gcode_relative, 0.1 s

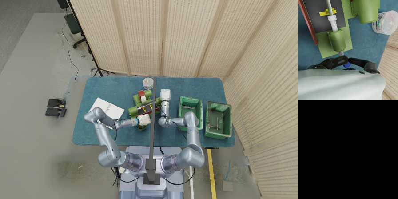R 557 -78 184, 33 8 -94, 91 21 34, 0, tips 2 108 95, -19 115 128, -26 79 87, -42 75 79, -59 69 78. L 335 69 96, 6 6 -100, 16 -99 -5, 17, tips 1 94 113, 21 114 143, 30 69 105, 44 68 91, 58 62 77. Camera -152 -7 1407, 48 3 -88, 3 -100 -2

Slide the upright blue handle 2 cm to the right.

T1 G91 G1 X-0.6 Y1.2 Z-3.2
T2 G91 G1 X5.1 Y0.2 Z0.0 A0.0 B0.0 C0.0 S0.0
